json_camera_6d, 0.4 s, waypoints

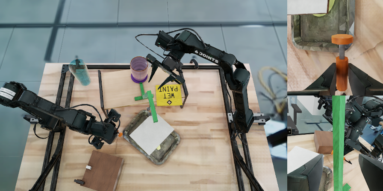R 47 -50 880, -59 80 -6, -81 -59 -2, 44. L -137 161 995, 50 18 85, -53 84 13, 13. Camera 1072, -1 -43 -91
{"right": {"position": [0.047, -0.050, 0.880], "rotation": [0.053, -0.039, -0.998, -0.805, -0.593, -0.020], "gripper": 0.044}, "left": {"position": [-0.137, 0.161, 0.995], "rotation": [0.691, 0.510, -0.513, -0.527, 0.840, 0.126], "gripper": 0.013}}

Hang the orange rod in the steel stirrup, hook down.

{"right": {"position": [0.047, -0.049, 0.879], "rotation": [0.053, -0.040, -0.998, -0.804, -0.595, -0.019], "gripper": 0.045}, "left": {"position": [-0.117, 0.132, 0.936], "rotation": [0.648, 0.248, -0.720, -0.142, 0.968, 0.207], "gripper": 0.000}}
